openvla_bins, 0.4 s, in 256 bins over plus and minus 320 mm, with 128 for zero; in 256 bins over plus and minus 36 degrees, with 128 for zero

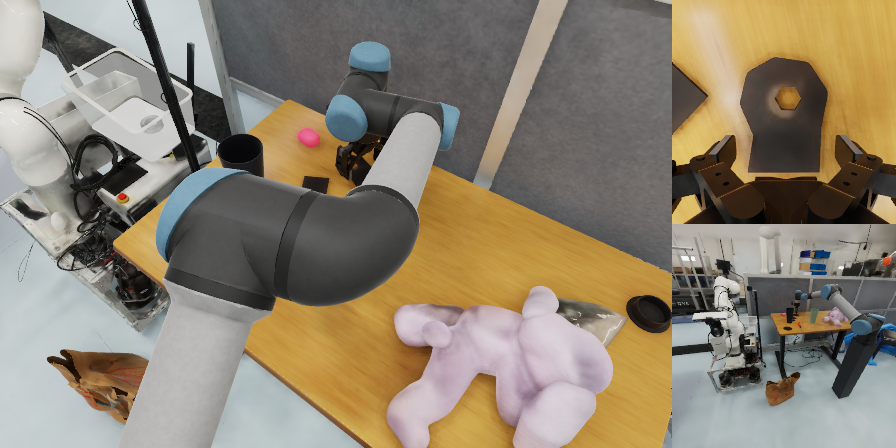R 64 -133 1021, 0 60 80, 78 -50 38, 85. Camera 760, -1 -60 -80

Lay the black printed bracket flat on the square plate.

128 130 130 128 128 128 255
